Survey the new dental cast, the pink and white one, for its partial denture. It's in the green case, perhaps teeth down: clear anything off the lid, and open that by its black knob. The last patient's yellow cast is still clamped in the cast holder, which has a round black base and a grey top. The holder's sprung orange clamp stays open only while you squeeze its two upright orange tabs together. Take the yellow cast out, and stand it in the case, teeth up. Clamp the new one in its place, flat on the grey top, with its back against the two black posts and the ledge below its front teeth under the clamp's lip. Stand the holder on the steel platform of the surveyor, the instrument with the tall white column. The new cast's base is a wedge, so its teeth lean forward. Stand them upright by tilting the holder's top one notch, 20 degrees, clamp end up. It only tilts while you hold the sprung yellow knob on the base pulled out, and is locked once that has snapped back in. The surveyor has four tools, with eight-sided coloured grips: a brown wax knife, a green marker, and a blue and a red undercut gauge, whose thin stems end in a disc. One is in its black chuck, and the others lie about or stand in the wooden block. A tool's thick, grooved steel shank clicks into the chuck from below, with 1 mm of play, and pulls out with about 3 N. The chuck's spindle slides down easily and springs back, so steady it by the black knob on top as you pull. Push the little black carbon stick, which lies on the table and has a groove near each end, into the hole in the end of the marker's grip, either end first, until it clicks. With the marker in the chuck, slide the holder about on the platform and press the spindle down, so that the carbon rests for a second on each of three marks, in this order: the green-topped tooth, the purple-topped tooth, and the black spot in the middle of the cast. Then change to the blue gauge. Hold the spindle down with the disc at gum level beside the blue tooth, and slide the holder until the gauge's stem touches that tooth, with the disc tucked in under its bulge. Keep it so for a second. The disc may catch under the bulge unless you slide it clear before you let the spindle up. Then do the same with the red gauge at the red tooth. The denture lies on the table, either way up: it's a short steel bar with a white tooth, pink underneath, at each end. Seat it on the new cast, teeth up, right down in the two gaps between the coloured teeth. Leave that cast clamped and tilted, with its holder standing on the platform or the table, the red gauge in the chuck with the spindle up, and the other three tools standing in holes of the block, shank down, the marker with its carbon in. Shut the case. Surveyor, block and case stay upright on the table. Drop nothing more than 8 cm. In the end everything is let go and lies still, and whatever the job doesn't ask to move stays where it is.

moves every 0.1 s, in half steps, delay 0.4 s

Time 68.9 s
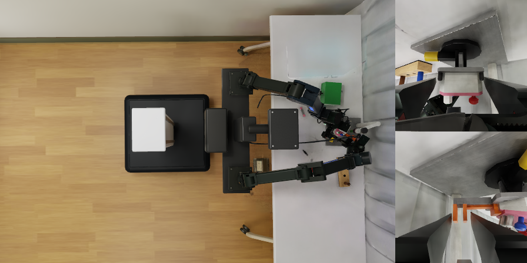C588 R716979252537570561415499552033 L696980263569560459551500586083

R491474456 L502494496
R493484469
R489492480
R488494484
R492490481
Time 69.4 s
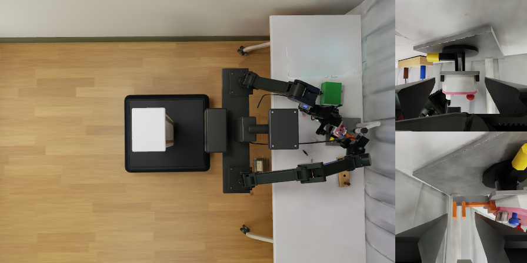C588 R715976249537571560415499553039 L692979265577546455551499586084

R495490481
R493494482
R492494486
R492492483
R492494483
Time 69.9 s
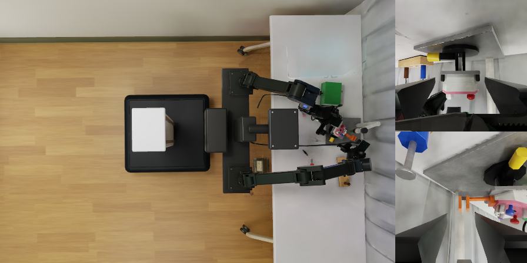C588 R714973244537571560415500553039 L692979265576545454551500586084

R494498489
R498502494
R498504497
R498502497
R498502497
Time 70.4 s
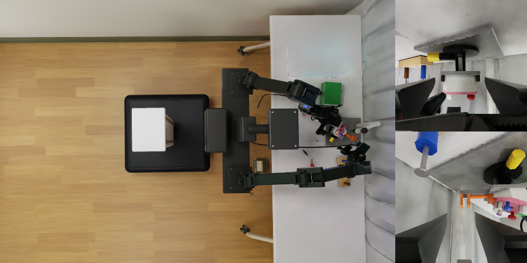C588 R712970241537571560415500553039 L692979265576546454552500586084

R498504497
R498502497
hold
hold
hold
hold
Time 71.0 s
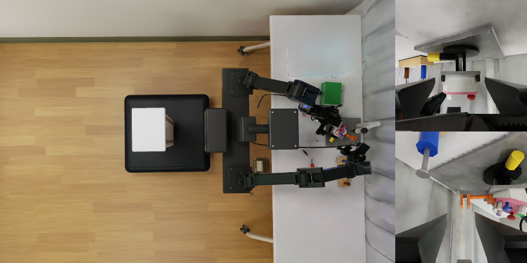C588 R712971241537571560415500553039 L692979265576546454552500586084

hold
R473512498502498499500 L511506494498498501500
R445522495 L522512485
R435524496502496496500 L528516483500496500500
R441520496502496493500 L528516483
R442518498504496492500 L518512493501494502466
R445518498505498493500 L507506502500496503466
R466510499503498495500 L502502503498496501479
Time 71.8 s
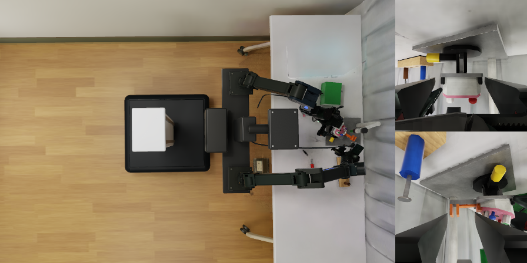C588 R704974240535572560415498552039 L695981263576545454552500585084

R479512506503498495500 L501502502498498501483
R482516509 L501502502498498501483
R480522513 L501502502498498501483
R489512512
R500508513
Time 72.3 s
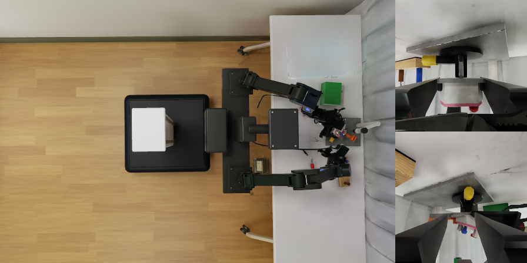C588 R690979239536570562414499551039 L698982261577545456550499587068

R507510512
R508514514
R507516512
R510512513
R512512511
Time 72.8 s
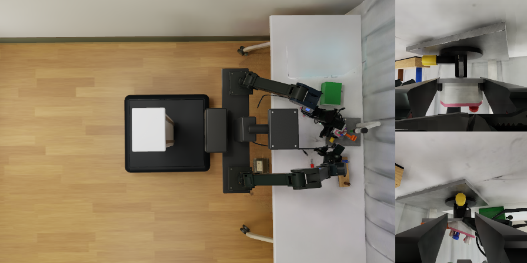C588 R687983241536569563413500550039 L698982262578545456550500587068

R510512510
R507510505
R505506503
R506502501
R506502501
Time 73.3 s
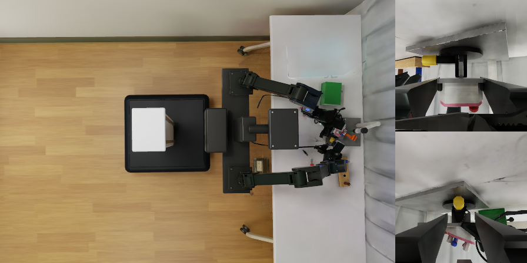C588 R688985244536568564413499549039 L698982262578545456549500587068

R503504500
R503504500
R501504502
hold
hold
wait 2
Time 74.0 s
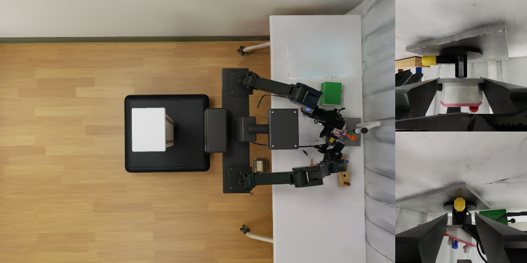C588 R689986244536569563413500550039 L698982262578545456549500587068

R509512511500498500500
R515522522500496500500
R509518518
R508516514
R513516513502498499500
R510518515
R504512512
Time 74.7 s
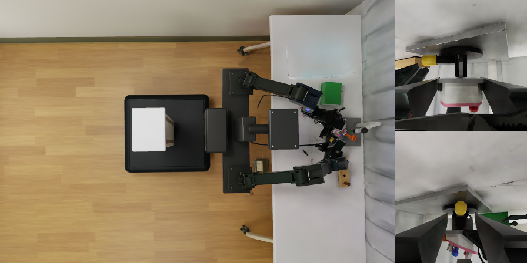C588 R691989246535569564413500549039 L698982262578545456549500587068

R502502506500498500468
R501500502500500500468
R500500500500500500481
R499502498500500500490
R499502498500500500490
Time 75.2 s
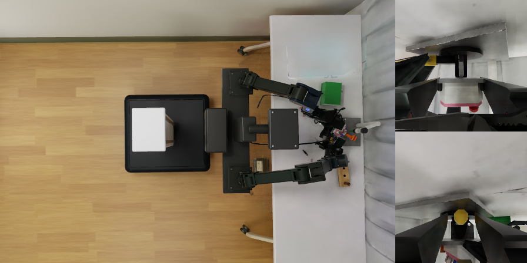C588 R693992249535568564412500548033 L698982262578545456549500587068

R499502498500500500490
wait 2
R497500492
R493500488
R492500486
R489500483
R489500480
R491500482
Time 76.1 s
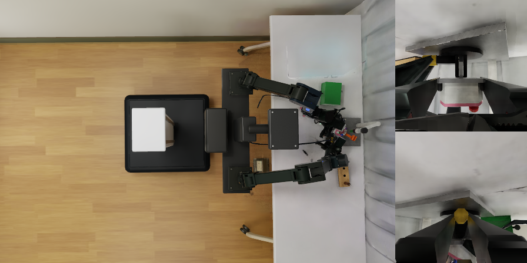C588 R693992249535568565412500548018 L698982261578545456549500587068

R492500486
R494500489
R495502491
R495502491
R495502491
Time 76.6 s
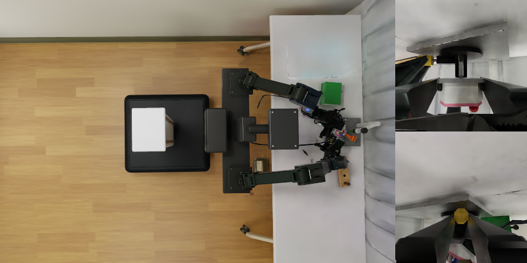C588 R692992247535568565412500548018 L698982261578545456550500587068

R495500491
R495502491
R497502492
R497502492
R498502494
R498502494 L501502504
R498502494 L501502504
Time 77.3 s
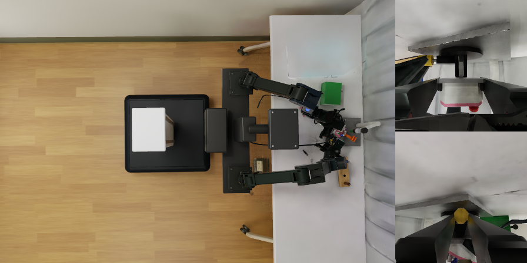C588 R691992247535568565412500548018 L697982261577545455550501587068

R498502494 L501502504
R498502494
R499502496 L501502504
R499502496 L501502504
R499502496 L501500504
R499502496
R499502496
R497502492
R495502491
R495502491 L501502504498500491490
R497502492 L501504504493498482490
R499504493 L502502506488498476490
R499502493 L502502506488498476490
R499502493 L502502506490498475490
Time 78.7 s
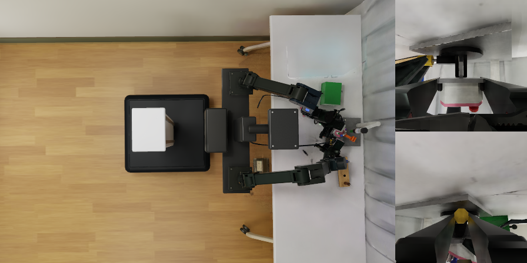C588 R691992247535567565412500547018 L697982260577544454551501586068

R499502493 L502502506490498475490
R498502494 L502502506490498475490
R498502494 L502502506491498476490
R499502493 L502502506496498485490
R501502494 L503502508501498494490
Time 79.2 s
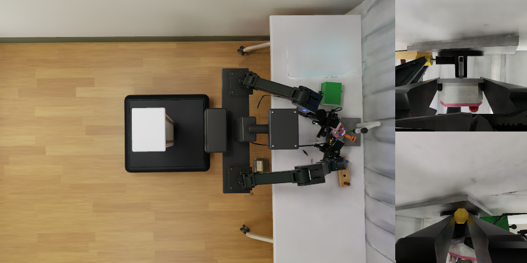C588 R691992246535567565412500547018 L697982260583524450551501586068

R501502494 L502502506
R498502494 L502502506
R503502500 L503504508
R507502505 L503504508
R505502503 L502504506
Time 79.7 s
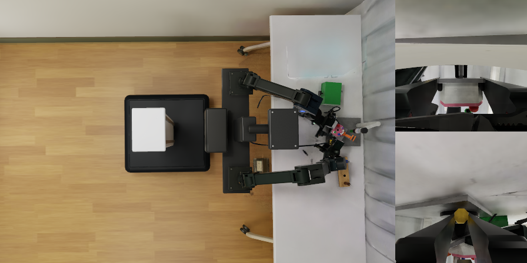C588 R691992246535567565412500547018 L697983260585511449551501586068

R507502509 L502504506
R510502513 L502504503
R509502511 L502504503
R508502514
R511502517
R510502515
R506502511
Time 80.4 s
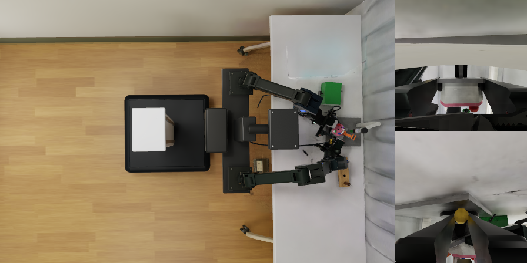C588 R692992247534567565411500546019 L697983261586511450550501586068

R503500508
R503500508
R503500508
R502500506 L498500497
R501500504 L496500495
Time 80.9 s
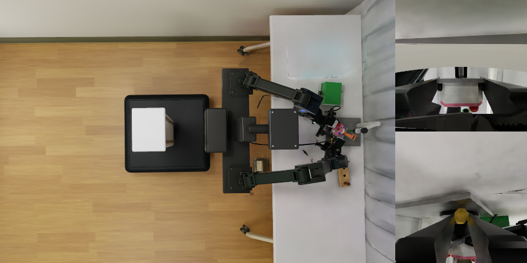C588 R692992249534568565411501546019 L697983261586511450550500587068

R501500504 L496500495
R501498504 L496500495
L496500495
L496500495
L496500495
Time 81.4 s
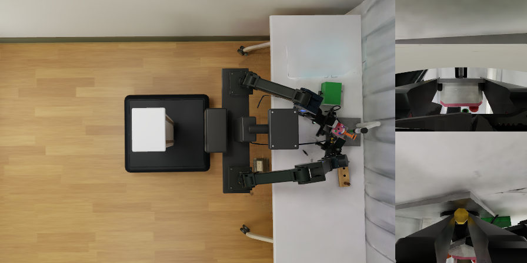C588 R693992249535568564412500547018 L698983262586511451549499587068

L496500495
L498500494
L498500494
L498500494
R501500502500500500523 L499500496
R501500502500500500523 L499500496
R500500500500500500516 L498502494
L498502497
R502498496
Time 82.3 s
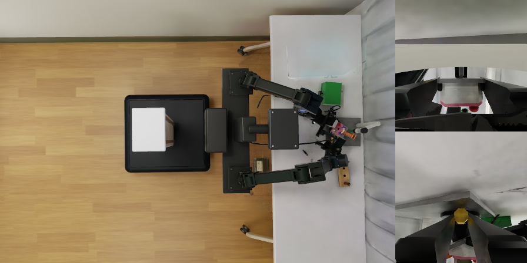C588 R693992249535568564412500548021 L698983262587511451549499587068

hold
hold
hold
hold
R489482483
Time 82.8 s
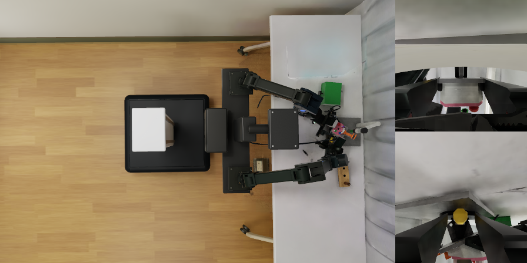C588 R693992250535568564412500548039 L698983262587511451549499587068

R480464465
R475450456 L499500496500500503490
R474448457 L500500497501500504490
R468450459500496500487
R466450461500496500487
R470454465500496500492 L499500498502500503490
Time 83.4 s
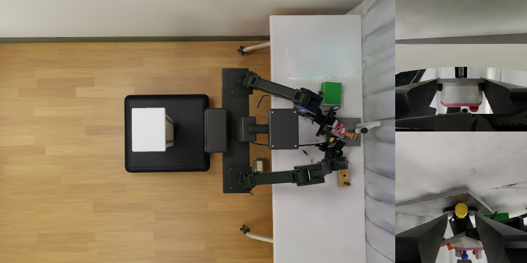C588 R691988245535569564413500549039 L698983262587511451549499587068

R479472481
R482480487
R479480486
R482476484
R486478488
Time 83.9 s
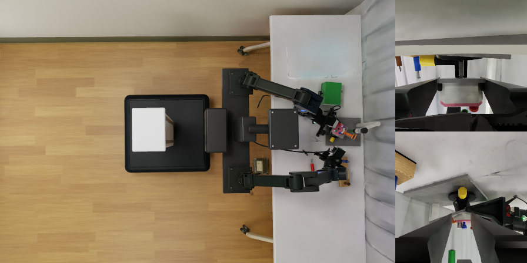C588 R686976235536568564413501549027 L698983262587513452549499587068

R485484491
R487488493
R489488493
R488488494
R488486494
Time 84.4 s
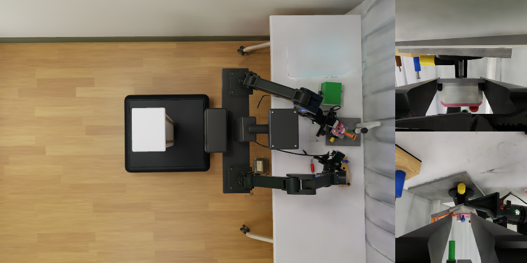C588 R683972231535569564412501548027 L698983262587514452549499587068

R489490496
R493494501
R494498502
R494498502
R495498504
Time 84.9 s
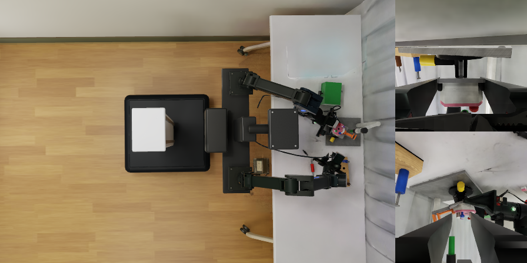C588 R682969229535569564412501548027 L698983262587514452549499587068

R495498504
R497498502
hold
hold
hold
R493504501500512513500 L511500494
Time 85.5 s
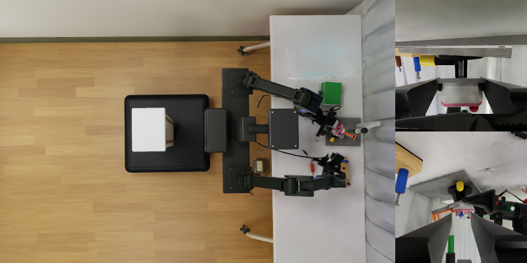C588 R681969229535568564412500548027 L698983262587514452549499587068

R487508503502522524500 L521498491
R484512502499528531500 L531498491
R484514500501532533500 L535498495
R485514497498534532500 L537496501498494497490
R485514497498534532500 L539496504498492497490
R484514500497534531500 L539496507498492497490
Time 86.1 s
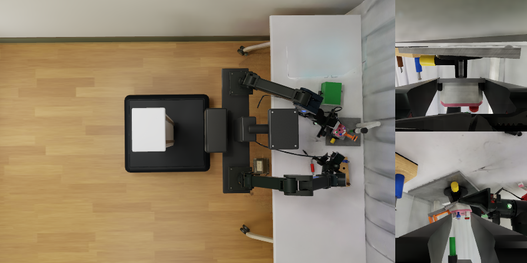C588 R679969230533571562416492553027 L699983260585515450551499586068

R486514498498534530500 L542494510499490498490
R486514498497536528500 L543494512499490498490
R485514497495536529500 L546494512499490498490
R485514497495536529500 L544494514498490497490
R485514497494536528500 L545494515498488497490
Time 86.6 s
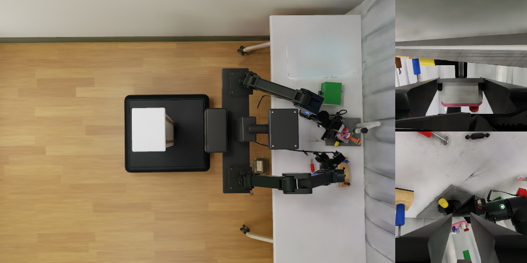C588 R675972231528579555435474572027 L705983256584514447553499585068

R490510497494538525500 L533494519498488497490
R490510497493538523500 L524494524498488497490
R490510497493538523500 L518494526498488497490
R490510497492538525500 L518494526498488497490
R489510496490538523500 L518494526498488497490
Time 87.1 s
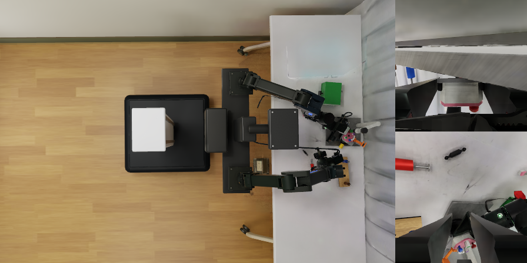C588 R670975231522586546463463586027 L711983253583514446554499584068

R486512496490540523500 L518494526498488497490
R485516494489540522500 L517494525499488498490
R488514494488540520500 L514494524499488498490
R488516494488540520500 L513496523499488498490
R488516494486540521500 L511496517499492498490
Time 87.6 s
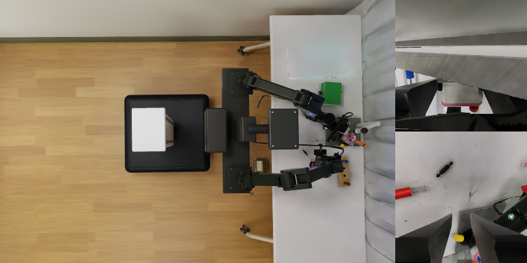C588 R666977232517591537496463593027 L712983252583514446554499584068

R486516496485540520500 L505496509
R485514494484540518500 L501496502
R485514494482542517500 L500496497
R485514491482542517500 L500496497
R484516492481542515500
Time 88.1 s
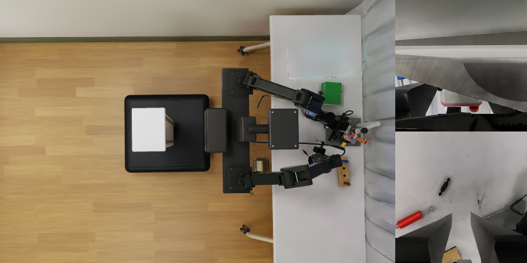C588 R662979233510596527528471592027 L714983256586514450550499587068

R485516491481542515500
R484520492480542513500
R484524490479542512500
R490528490482530507500
R497526490487516503500
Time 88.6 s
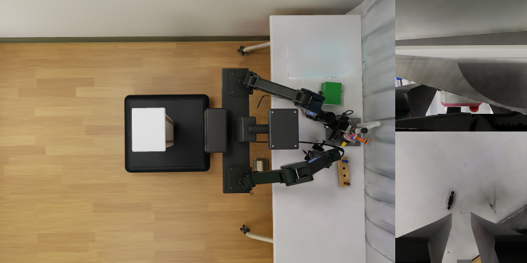C588 R658982234503599516557486581027 L714983256586514451550499587068

R501524489490508500500
R501522489492504499500
R501520489492504499500
R501520489493504501500
R498522488491504502500
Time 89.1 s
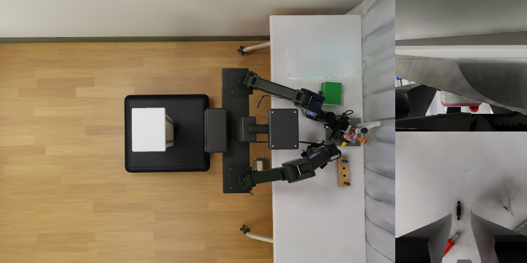C588 R655987235498600507574497568027 L714983256586514451550499587068

R500518490493504501500
R501510489492502499500
R503506490493502498500
R501506489492502499500
R498506488493502501500
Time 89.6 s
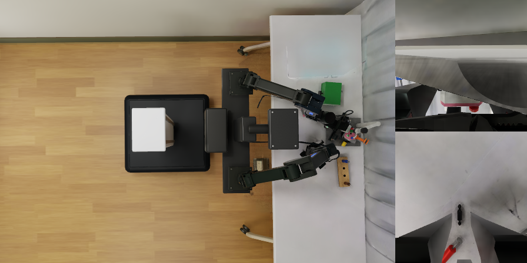C588 R655991235497600507575498566027 L714983256586514451550499587068

R500504487493500501500
R501502492
R501502494
hold
hold
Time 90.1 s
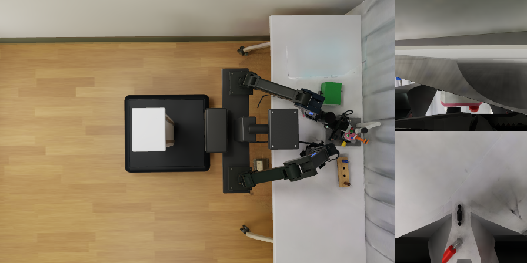C588 R655991234498600505576498566027 L714983256586514451550499587068

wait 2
R500506500 L499500498
R500514500 L500502500
R502518499 L500502500500500500517
R502518499 L499502498500500500517
R502520499 L499502498500500500513
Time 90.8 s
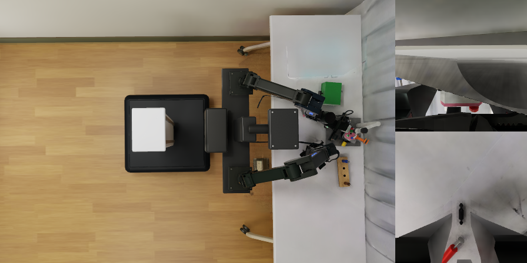C588 R655992233497600504576500566027 L714983256586514451550499587068

R499520498 L495502494
R499514498 L469498507
R500506500 L445494521
R500502500499500498474 L442466526499506498500
R500502500499500498474 L450436524499506496500
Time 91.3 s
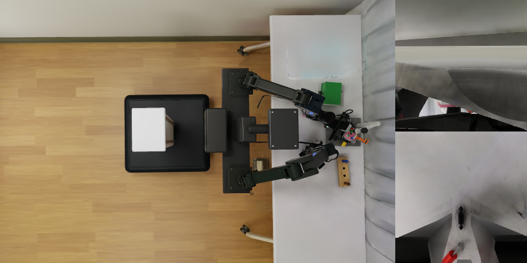C588 R655996233497600504576500565027 L714983257587513453548499588084

R498504501502500499487 L470442514498504494500
R496504501500500500494 L481440505499504496500
R496502501500500500494 L483434504500506500500
R496502501501500502494 L487416503502508499500
R497502500 L487418503502508499500
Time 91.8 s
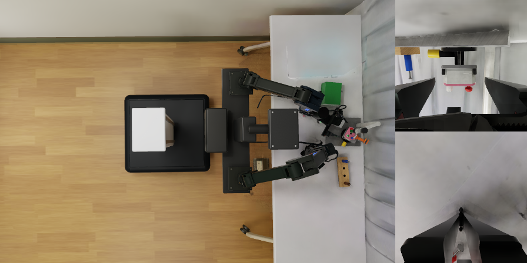C588 R656996233498600503576499566007 L704979263586515452549500587084

L484426502502506503500
L483428504502506503500
L483426504501506502500
L484428505501508502500
L484428502502508503500
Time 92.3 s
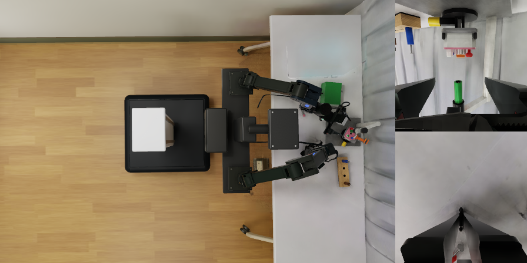C588 R656996233499600503576499565007 L701962265585514449551500586084

L483428504502508503500
L483430504502506503500
L484440502502506503500
L487458500502506503500
L499464493501506502476
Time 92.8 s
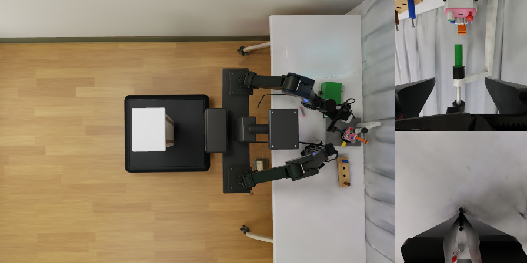C588 R656996233498600504576499565007 L698944266583515446554500584084

L507466489502504499476
L508466488502504499486
L506470488
L503476488
L501478489
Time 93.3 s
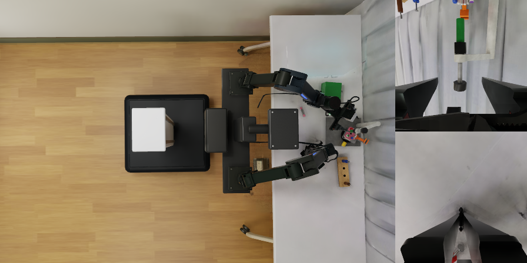C588 R656996233498600504576499565007 L697933267581517444556501583068

L501478489
L503476490
L501474489
L500478490
L498484491
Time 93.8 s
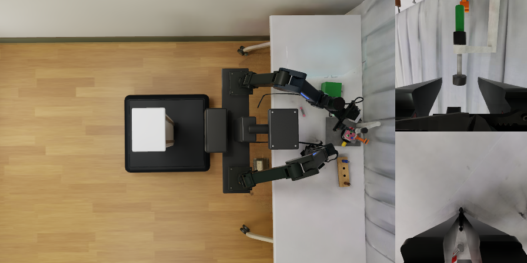C588 R656996233498600504576499565007 L699928265581518444557501582060

L497488492
L496488495
L496488495
L496488495
L498490494
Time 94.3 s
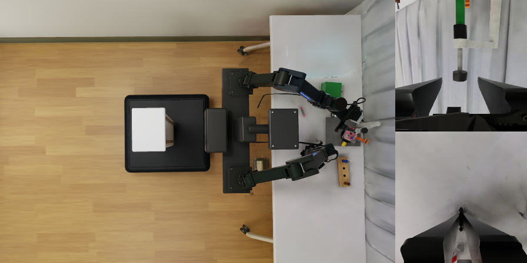C588 R656996233498600504576499565007 L700926264581518444557501582060

L499494496
L499498498
hold
hold
hold
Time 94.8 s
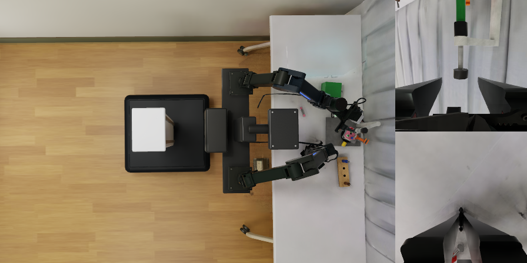C588 R656996233498600504576499565007 L700925264581518444557500582060

hold
R498486501 L511502491
R498472501 L520504487
R497464500 L522508483
R508468501 L513514490
R511470501 L512512493
R512470503 L515510493
R514468502499498493494 L514510492
